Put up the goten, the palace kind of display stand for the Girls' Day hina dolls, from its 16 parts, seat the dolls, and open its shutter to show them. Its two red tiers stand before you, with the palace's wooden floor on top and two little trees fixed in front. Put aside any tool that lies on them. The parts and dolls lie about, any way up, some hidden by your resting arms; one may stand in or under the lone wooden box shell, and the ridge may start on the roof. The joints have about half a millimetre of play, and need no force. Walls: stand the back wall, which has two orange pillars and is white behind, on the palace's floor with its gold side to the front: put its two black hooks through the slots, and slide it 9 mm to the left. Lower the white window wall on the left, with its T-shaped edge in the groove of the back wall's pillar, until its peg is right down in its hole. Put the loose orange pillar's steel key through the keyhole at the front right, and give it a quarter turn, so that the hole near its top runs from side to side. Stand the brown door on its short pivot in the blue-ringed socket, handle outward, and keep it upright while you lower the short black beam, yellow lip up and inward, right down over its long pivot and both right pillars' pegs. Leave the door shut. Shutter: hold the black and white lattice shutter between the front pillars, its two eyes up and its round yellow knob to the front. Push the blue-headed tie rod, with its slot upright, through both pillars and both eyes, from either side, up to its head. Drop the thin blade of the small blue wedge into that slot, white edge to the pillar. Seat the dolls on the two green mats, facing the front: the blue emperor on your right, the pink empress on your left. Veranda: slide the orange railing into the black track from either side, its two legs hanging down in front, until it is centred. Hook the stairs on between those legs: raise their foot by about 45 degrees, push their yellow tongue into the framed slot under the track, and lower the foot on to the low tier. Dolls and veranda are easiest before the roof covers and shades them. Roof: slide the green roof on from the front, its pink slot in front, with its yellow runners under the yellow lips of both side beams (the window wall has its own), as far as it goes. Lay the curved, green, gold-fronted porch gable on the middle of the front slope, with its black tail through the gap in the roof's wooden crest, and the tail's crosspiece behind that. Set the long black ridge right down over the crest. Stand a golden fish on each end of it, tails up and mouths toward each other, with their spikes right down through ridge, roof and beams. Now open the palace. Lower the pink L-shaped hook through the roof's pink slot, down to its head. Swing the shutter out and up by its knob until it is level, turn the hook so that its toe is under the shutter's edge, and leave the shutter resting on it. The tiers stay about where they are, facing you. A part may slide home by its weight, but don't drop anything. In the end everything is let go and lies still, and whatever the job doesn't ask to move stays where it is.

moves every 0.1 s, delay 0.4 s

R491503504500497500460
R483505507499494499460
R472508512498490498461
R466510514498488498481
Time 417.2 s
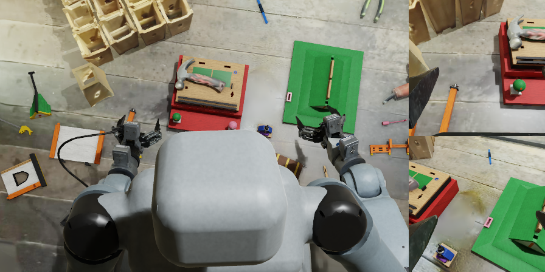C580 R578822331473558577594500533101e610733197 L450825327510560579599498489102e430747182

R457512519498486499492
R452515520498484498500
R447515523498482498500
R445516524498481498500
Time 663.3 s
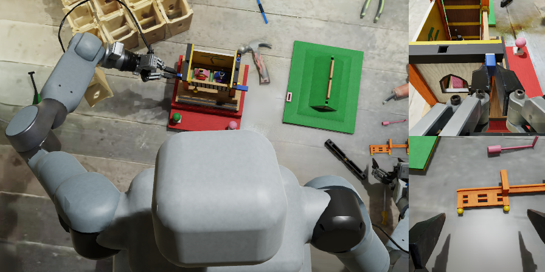C580 R655873300500569572600500500087e603755212 L479833360588546488486501401008e398750295

L500505500
L500504500
L500504500
L500503500
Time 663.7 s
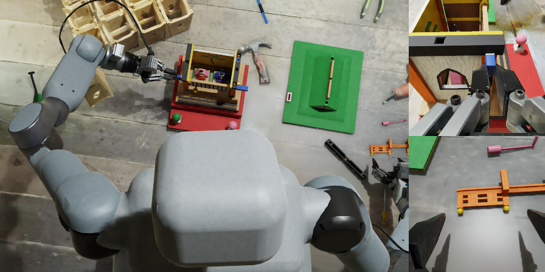C580 R655873300500569572600500500087e603755212 L479836360588546488486501401008e400750296

hold
hold
hold
R500502502
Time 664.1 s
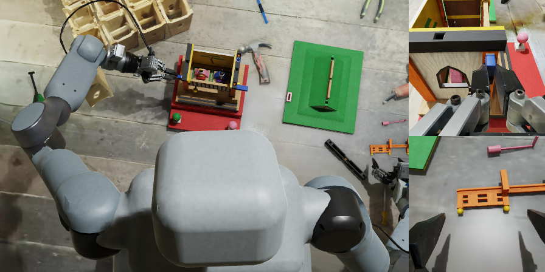C580 R655873300500569572600500500087e603755212 L480837360588546488486501401008e401751297

R499504504501499500500
R498506505
R499505504501499501500
R499505504
R500505505501500500500
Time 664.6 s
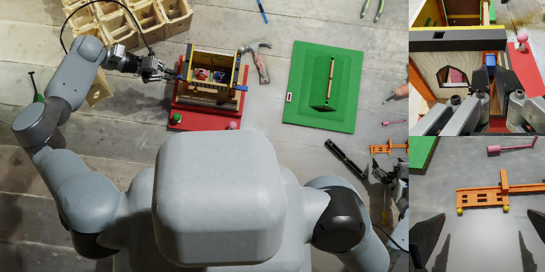C580 R655874301500569573600500500087e603756213 L479837360588546488486501401008e401751297

R499506505
R499505504501500500500
R498505504
R498505504
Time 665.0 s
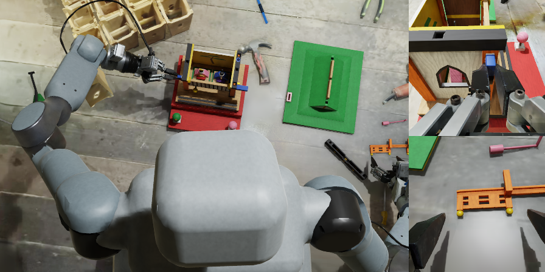C580 R655876302500568574600500501087e603758216 L479837360588546488486501401008e401751297

R498505505
R499505505
R499506506
R499505506
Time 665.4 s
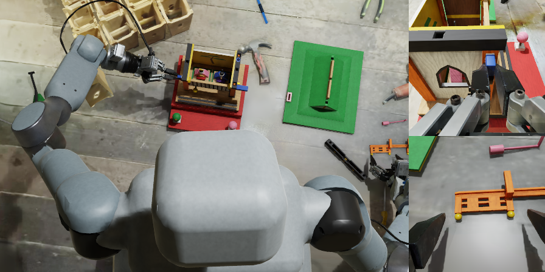C580 R654877304500567574600500500087e603759219 L479837360588546488486501401009e401751297

R499504506
R500504506
R500504506
R500503504500499500460
